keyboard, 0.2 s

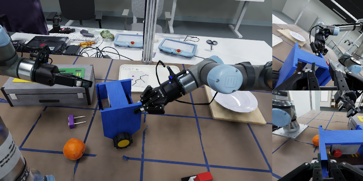R 20 463 435, -85 46 -25, -28 1 96, 13. L -155 394 483, 98 18 -12, 0 -56 -83, 36. Camera 642, 3 65 76, 100 -4 0

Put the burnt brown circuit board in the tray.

R> x13 L> x1
